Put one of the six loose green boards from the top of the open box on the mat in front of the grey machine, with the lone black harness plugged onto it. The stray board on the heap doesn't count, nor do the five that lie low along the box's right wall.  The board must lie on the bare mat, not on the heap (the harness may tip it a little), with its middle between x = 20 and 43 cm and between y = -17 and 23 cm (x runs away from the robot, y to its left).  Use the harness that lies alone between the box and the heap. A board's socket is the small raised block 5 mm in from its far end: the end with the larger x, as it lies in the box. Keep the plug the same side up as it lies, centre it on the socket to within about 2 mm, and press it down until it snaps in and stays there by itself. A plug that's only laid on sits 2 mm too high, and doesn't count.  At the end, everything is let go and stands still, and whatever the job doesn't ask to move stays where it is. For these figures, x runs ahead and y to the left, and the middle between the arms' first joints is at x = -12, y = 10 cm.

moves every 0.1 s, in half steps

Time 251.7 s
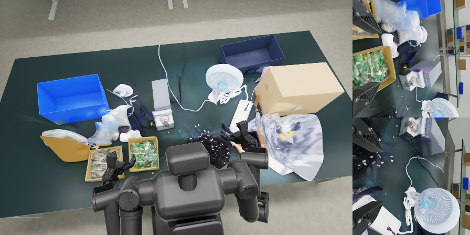C563 R574784380466559573591502541108e588771258 L420782339515555582598500482109e442749210

Le496498500
L500502502e488496499
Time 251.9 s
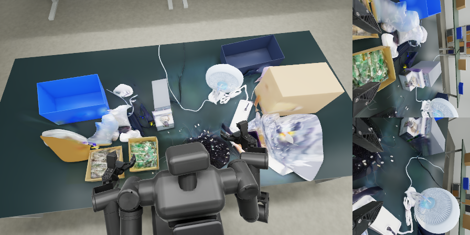C563 R574784380466559573591502541108e588771258 L420782340515555582598500482109e442749210

L502504504498502500500e474492499
L501508506498504498500e460488500
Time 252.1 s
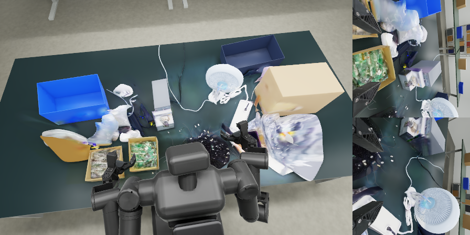C563 R574784380466559573591502541108e588771258 L421782340516555582598500481109e439748210

L499508508498506498500e450482501
L497510510496506498500e438476501
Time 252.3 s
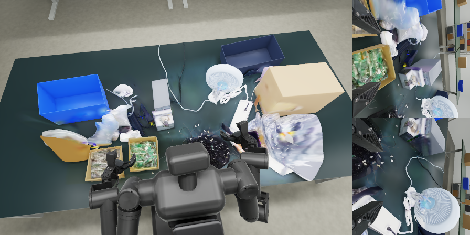C563 R574784380466559573591502541108e588771258 L421783341518555581598498479109e433745210

L497512514496504498500e429470506
L497514514494504497500e423466510
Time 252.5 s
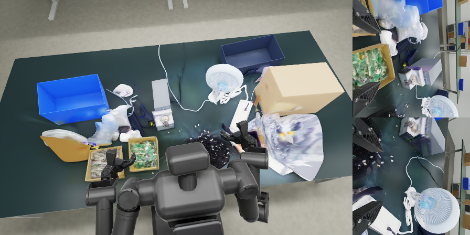C563 R574784380466559573591502541108e588771258 L421784343520556580598497478109e426742211

L499516514492504495500e416462517
L496516518490504495500e411456527
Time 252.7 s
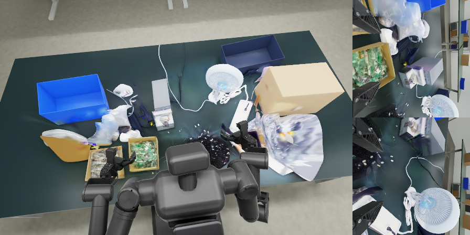C563 R574784380466559573591502541108e588771258 L421785345522558579597494477109e417738213

L496518520488502495500e408454536
L495518524488500495500e407450546
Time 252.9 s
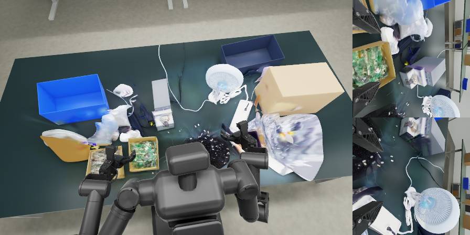C563 R574784380466559573591502541108e588771258 L421787348524560576597490477109e407733217

L495520526487500495500e409446557
L495524528483498494500e412446569
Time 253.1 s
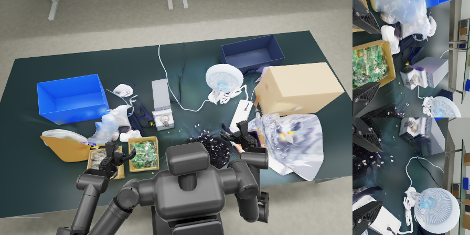C563 R574784380466559573591502541108e588771258 L421789350525563573597486479109e398728223

L497526530480496496500e417448580
L501528530478496498500e424448590
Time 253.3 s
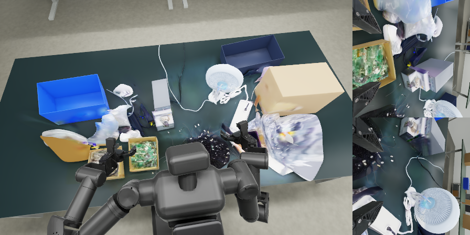C563 R574784380466559573591502541108e588771258 L421791354525568569597483482109e390723232

L505530531476494497500e433452599
L509532531476492499500e444456607
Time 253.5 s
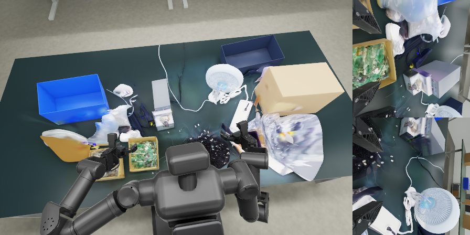C563 R574784380466559573591502541108e588771258 L422794357523574563597481487109e383718242

L513536530474492501500e454460612
L519538526472492501500e465464619
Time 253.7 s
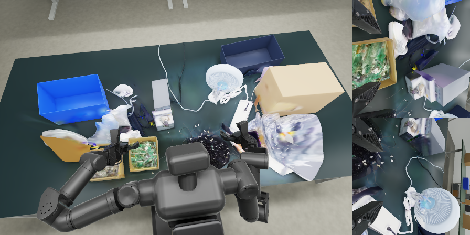C563 R574784380466559573591502541108e588771258 L423798360521580556598479493109e379714254

L524538523472492503500e477470620
L528540517469492505500e487478619
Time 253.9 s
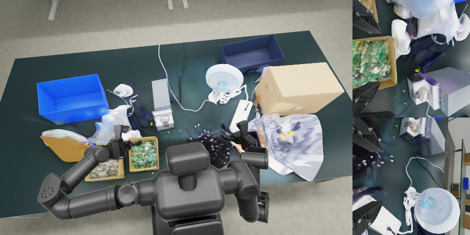C563 R574784380466559573591502541108e588771258 L426802362518586548598480498109e376711267

L535542512469492507500e499486619
L542540506469492509500e508490613
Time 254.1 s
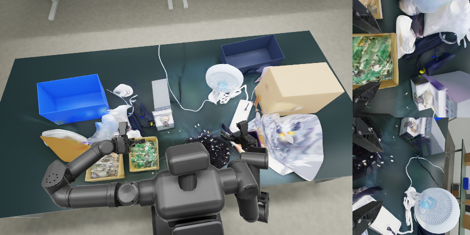C563 R574784380466559573591502541108e588771258 L429805363516590541598482503109e376710276

L542534500471494509500e517490608
L545530497473496509500e522496597
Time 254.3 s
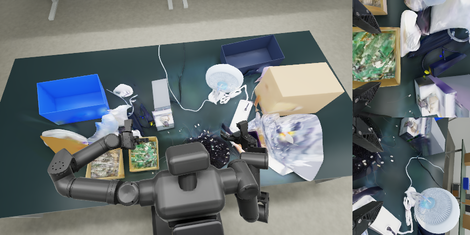C563 R574784380466559573591502541108e588771258 L434810362511595528599487508109e378709290

L541528488473496509500e527500589
L546524487475498507500e529504582
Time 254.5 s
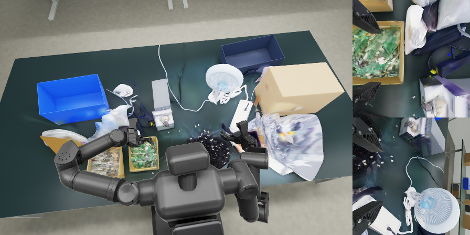C563 R574784380466559573591502541108e588771258 L439812361507598518599491511109e381709299

L542520484477498510500e531506572
L540516482479500508500e532508562
